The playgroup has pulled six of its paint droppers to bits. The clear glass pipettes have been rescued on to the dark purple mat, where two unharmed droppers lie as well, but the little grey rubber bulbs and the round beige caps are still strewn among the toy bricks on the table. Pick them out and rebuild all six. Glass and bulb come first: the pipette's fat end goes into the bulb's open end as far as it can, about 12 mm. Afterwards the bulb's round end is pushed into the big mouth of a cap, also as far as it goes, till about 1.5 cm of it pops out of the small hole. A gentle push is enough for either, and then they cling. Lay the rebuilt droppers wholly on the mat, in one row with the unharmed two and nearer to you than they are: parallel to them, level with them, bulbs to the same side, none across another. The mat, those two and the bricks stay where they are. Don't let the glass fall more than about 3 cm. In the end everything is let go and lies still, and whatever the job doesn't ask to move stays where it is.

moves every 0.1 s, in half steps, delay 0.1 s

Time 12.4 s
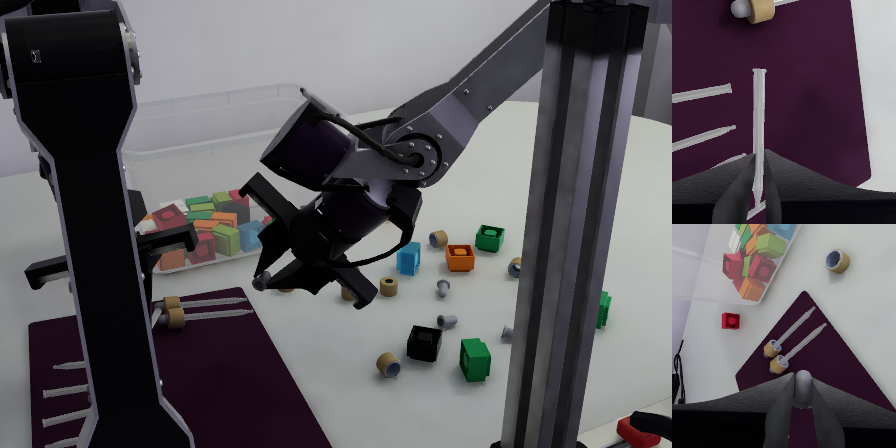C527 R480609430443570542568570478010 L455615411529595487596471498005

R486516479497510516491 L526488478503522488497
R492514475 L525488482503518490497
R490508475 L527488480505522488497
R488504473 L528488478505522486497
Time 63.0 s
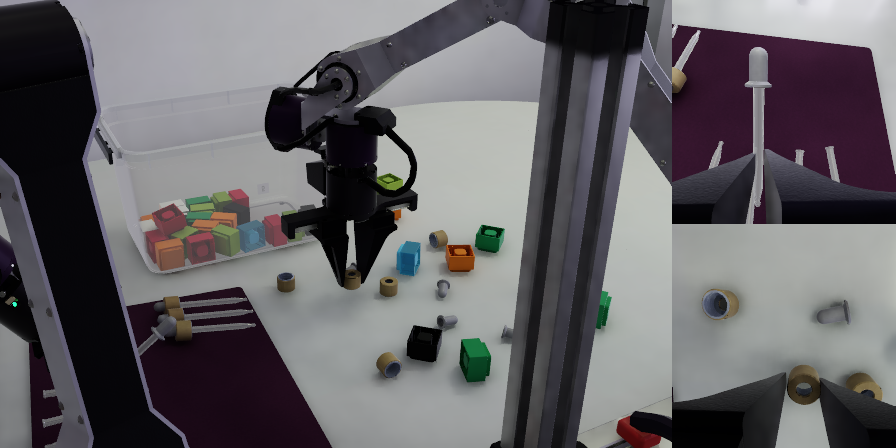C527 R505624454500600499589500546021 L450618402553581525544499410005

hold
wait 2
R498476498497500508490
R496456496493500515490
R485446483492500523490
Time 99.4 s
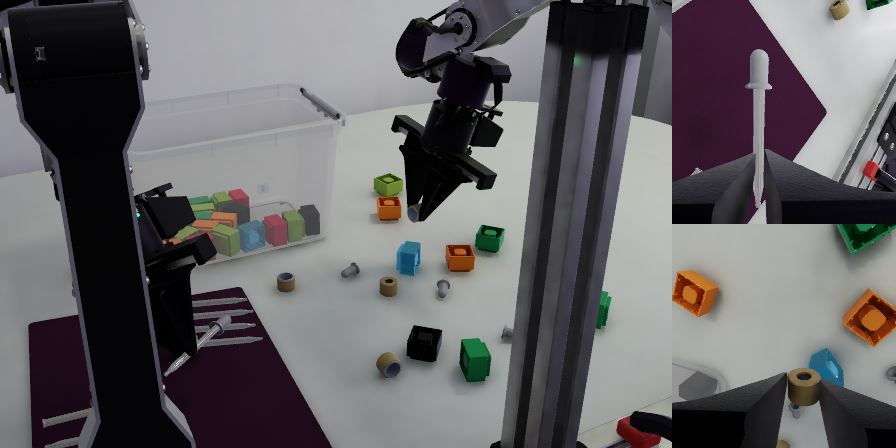C527 R525613476472596500560517421020 L467611400545587479579451464005

R449494438511486517490
R451496435511484515490
R453496433511484515490
R451496435511486515490
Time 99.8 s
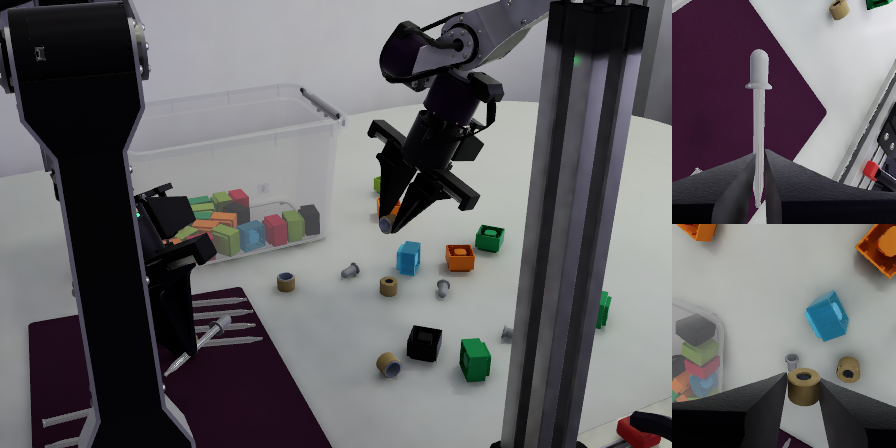C527 R515612465462592504564530429020 L467611400545587479579451464005

R451498435511486515490
R451498435513484515490
R453498435513484515490
R453498433513486515490
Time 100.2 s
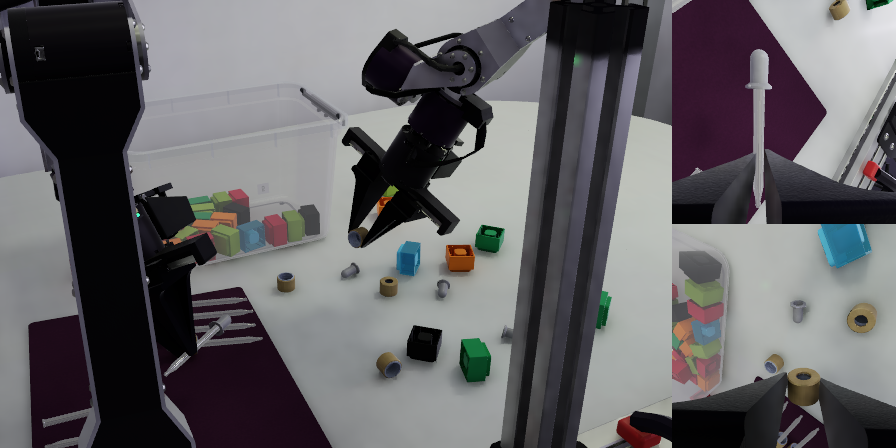C527 R506611455452587508566543438020 L467611400545587479579451464005

R453498435513486515490
R453500433513486513490
R453500435513486513490
R453502433513486513490
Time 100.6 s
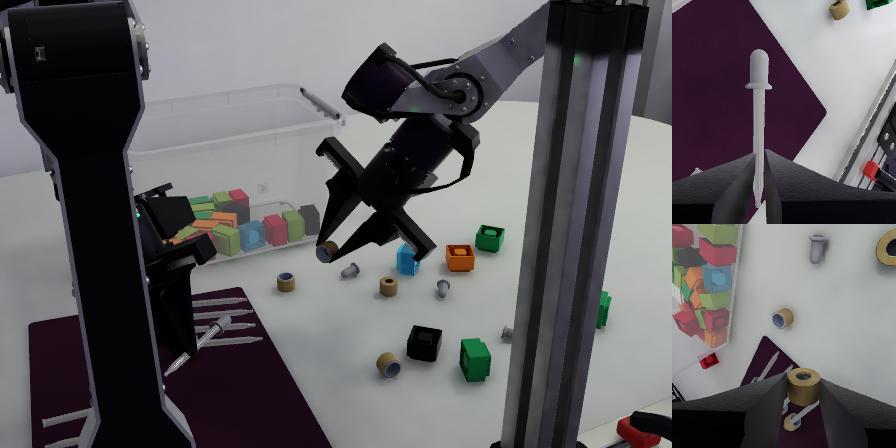C527 R497610444442581513565555448020 L467611400545587479579451464005

R453504433513488513490
R453506433513488513490
R453510433515486513490
R457514439513488511490
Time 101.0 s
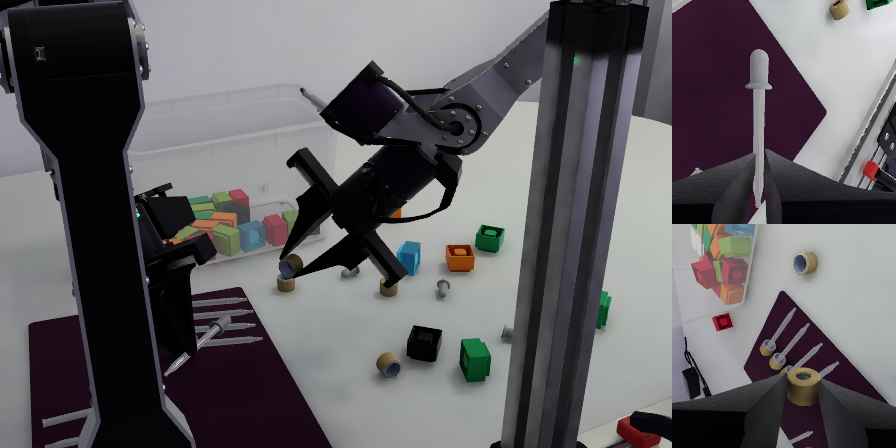C527 R487608434433572517562567459020 L467611400545587479579451464005

R464516445511490507490
R473516456508492505490
R484512471504494502490
R484512479504496502490
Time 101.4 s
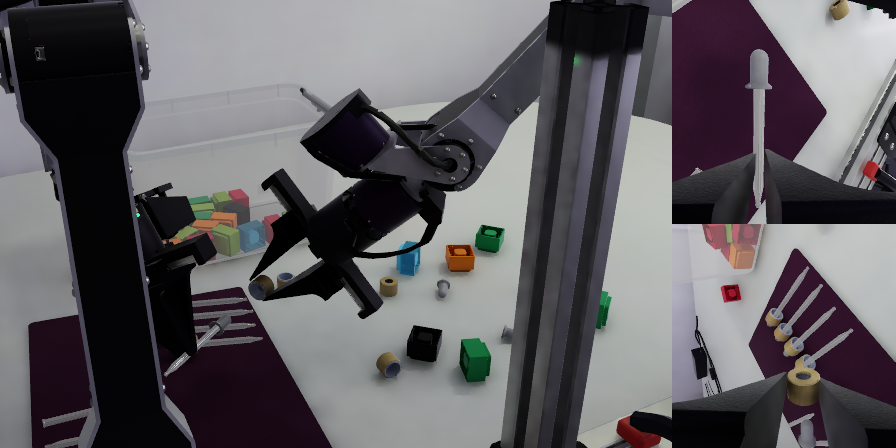C527 R481610425428568518560573467020 L467611400545587479579451464005

R483510481
R482510479
R485508481502496502490
R485506485
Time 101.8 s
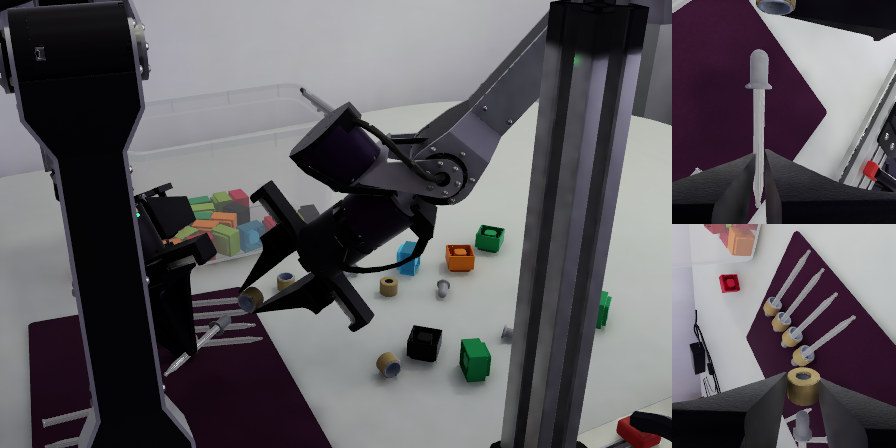C527 R478611423428567519560574470020 L467611400545587479579451464005

R487506487
R487506487500500502490
R487506487502498504490
R491504491
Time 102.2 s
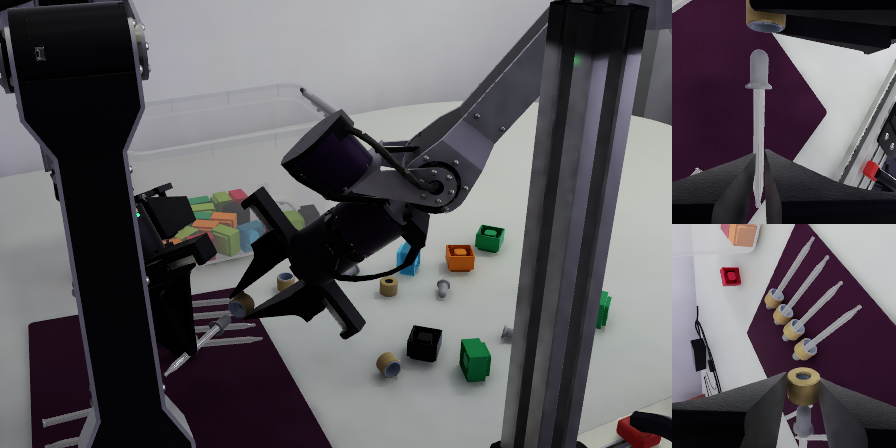C527 R476612421427566519560575471020 L467611400545587479579451464005

R496504494
R498504498
hold
hold
hold
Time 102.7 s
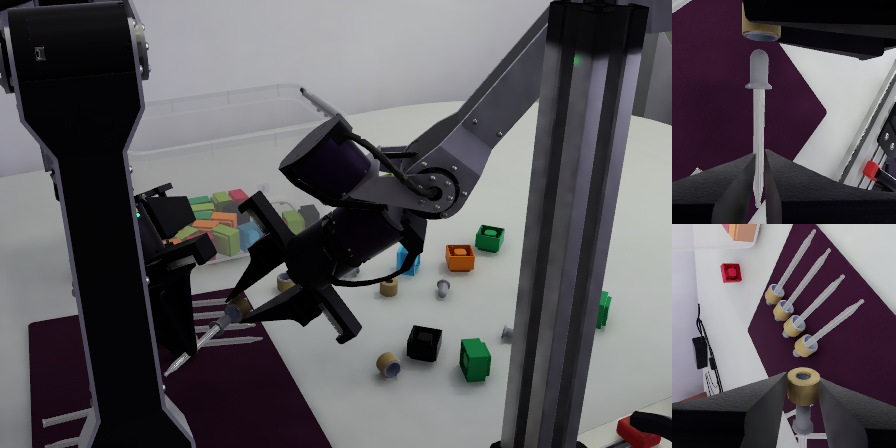C527 R475612420426565519559575472020 L467611400545587479579451464005

hold
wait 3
R498500494
R495500488
R495500488
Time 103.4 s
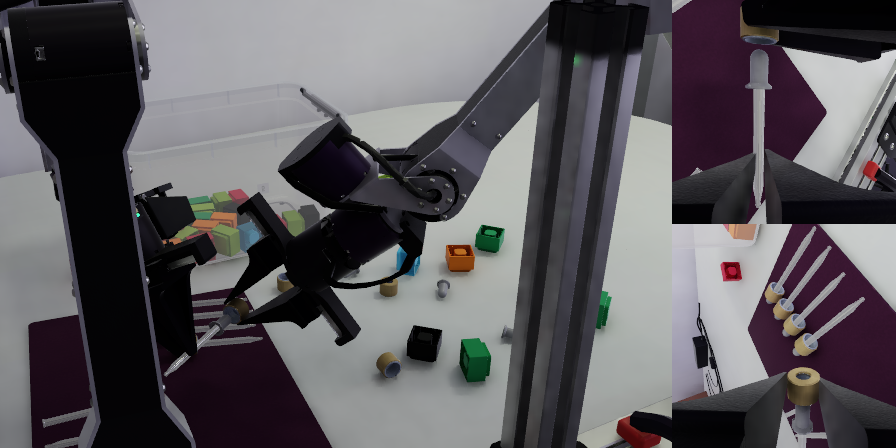C527 R475612419426565519559576472020 L467611400545587479579451464005

R495500488
R495500488
R495500486
R495502486
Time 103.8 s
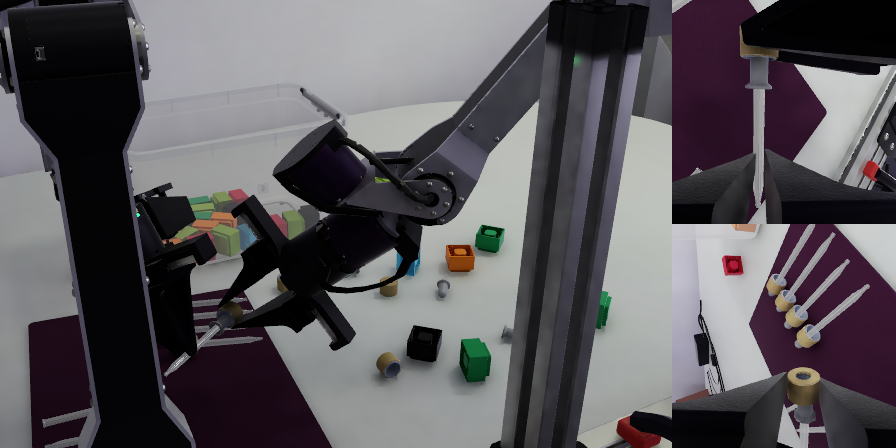C527 R474612417426564519559576472020 L467611400545587479579451464005

R495502486
R495502486
R495502486
R495502484
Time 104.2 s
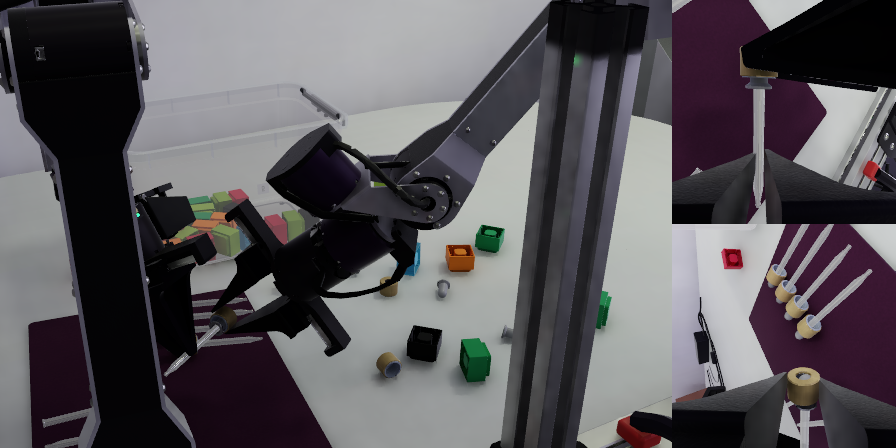C527 R472612415426564519559576472020 L467611400545587479579451464005

R495502486
R495500486
R493500484
R493500484
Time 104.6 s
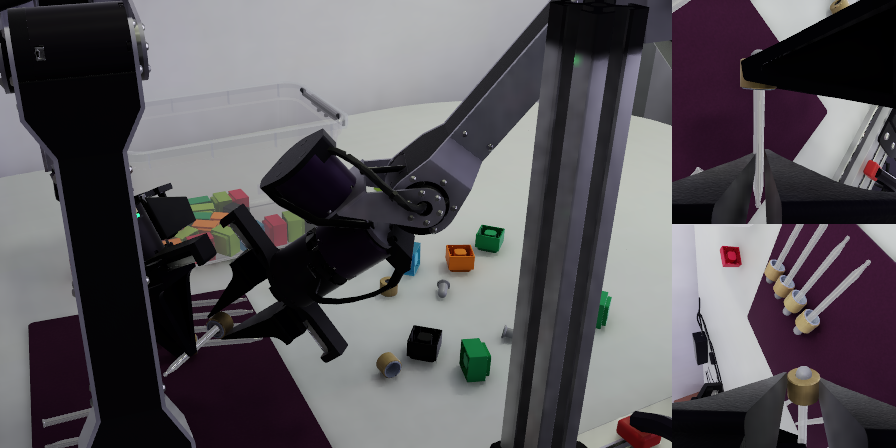C527 R472612413426565520559576472020 L467611400544587479579451464005

R493498480
R492498479
R492498479
R497500490
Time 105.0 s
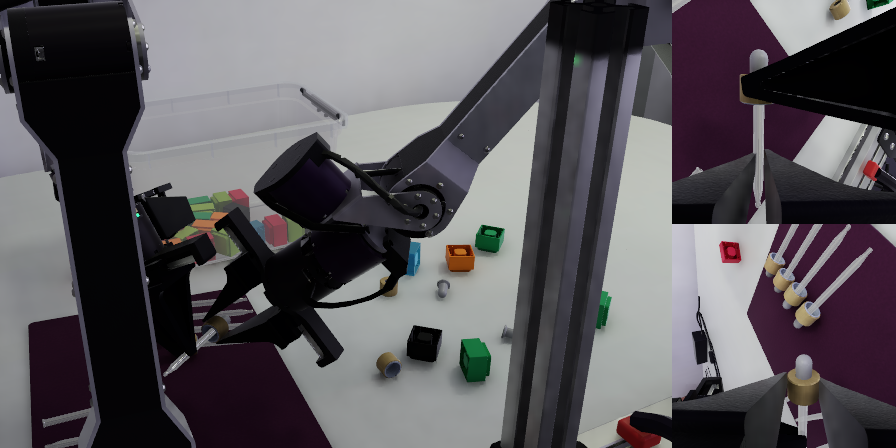C527 R471612411426565520559576472020 L467611400545587479579451464005

R498500494
R500500494
R500500494
R500500494
R500500494
R498500494
R498500494
R500500494
R500500496
